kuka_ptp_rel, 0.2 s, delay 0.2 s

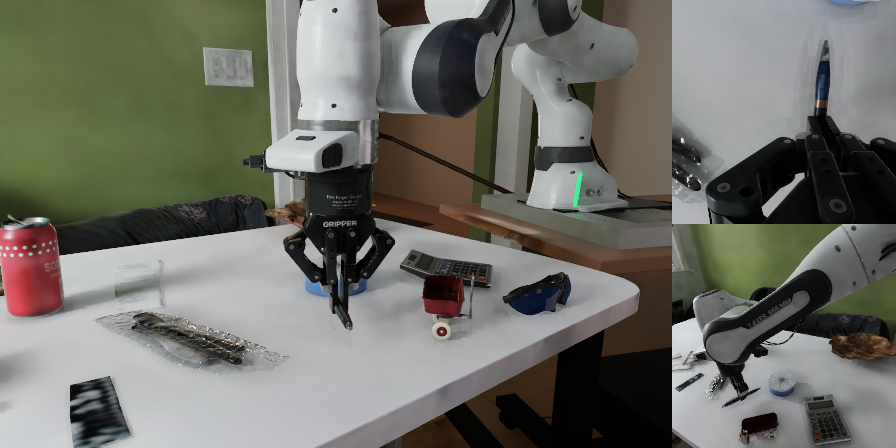R joints 32 66 4 -53 -8 118 -50, 639 425 34, -1 -8 -100, -100 6 1, 9. Camera 769 948 239, -23 -95 -20, -97 24 0

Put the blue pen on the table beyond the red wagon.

PTP_REL {A1 -0.01, A2 0.14, A3 0.01, A4 0.20, A5 -0.01, A6 -0.08, A7 -0.02}
GRIP(0.8)
